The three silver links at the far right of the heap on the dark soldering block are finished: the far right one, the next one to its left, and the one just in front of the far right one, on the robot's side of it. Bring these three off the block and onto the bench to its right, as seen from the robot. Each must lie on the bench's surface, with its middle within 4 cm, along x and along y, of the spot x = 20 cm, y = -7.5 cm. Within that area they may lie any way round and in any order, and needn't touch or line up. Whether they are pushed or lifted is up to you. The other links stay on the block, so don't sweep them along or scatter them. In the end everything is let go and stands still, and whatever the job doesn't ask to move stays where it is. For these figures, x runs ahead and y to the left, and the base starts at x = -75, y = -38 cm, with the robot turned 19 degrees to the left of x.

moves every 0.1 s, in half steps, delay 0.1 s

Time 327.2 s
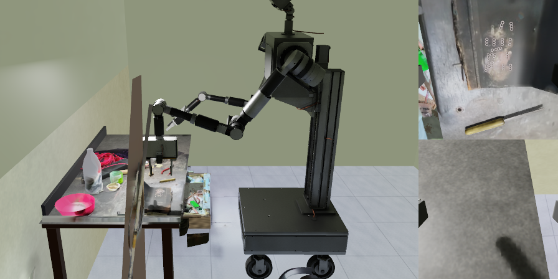C520 R436704862426567501501500600082e580667867 L450691659500600500400500500082e533643668 E500545

hold
L494508506500500502460
L490516514500500502460
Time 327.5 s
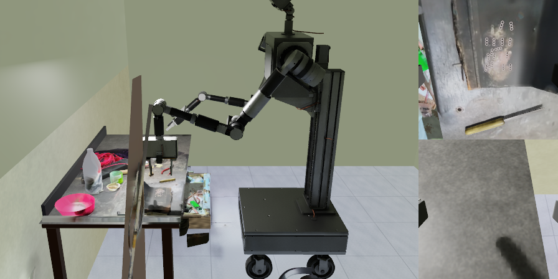C520 R436704862426567501501500600082e580667867 L449692659499600500400499500058e533643669 E500545

L490520516500500500460
L492516512500500500472e498500486
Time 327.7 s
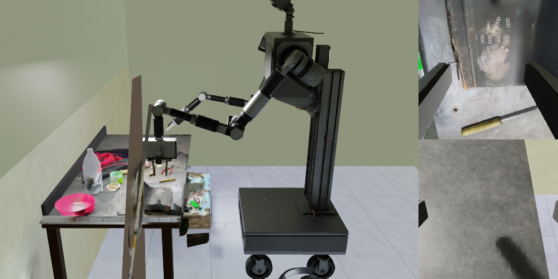C520 R436704862426567501501500600082e580667867 L448694661499600500400499500028e533643669 E500545

L492516512500498500490e500502480
L492520510
